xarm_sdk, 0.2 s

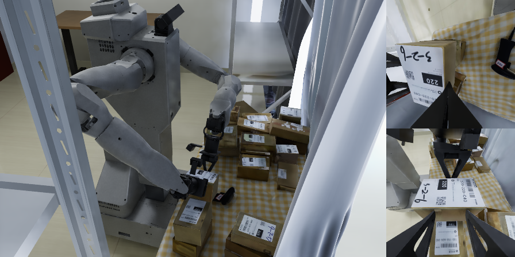R 374 -426 311, 10 77 -63, 99 -11 2, 58. L 387 -332 298, -4 -45 -89, 9 89 -46, 0. Base. Camera 616 -1335 1225, -23 79 -56, 96 28 0
right.set_servo_cartesian([373.7, -425.6, 310.8, 178.0, -51.0, 85.5])
right.set_gripper_position(547)
left.set_servo_cartesian([386.6, -331.7, 298.5, -152.9, 0.0, 174.4])
left.set_gripper_position(0)
base.move(0.0, 0.0, 0.0)

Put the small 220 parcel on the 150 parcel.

right.set_servo_cartesian([362.9, -463.6, 306.1, 178.8, -51.0, 80.8])
right.set_gripper_position(560)
left.set_servo_cartesian([382.4, -370.6, 294.4, -152.6, -0.4, 170.0])
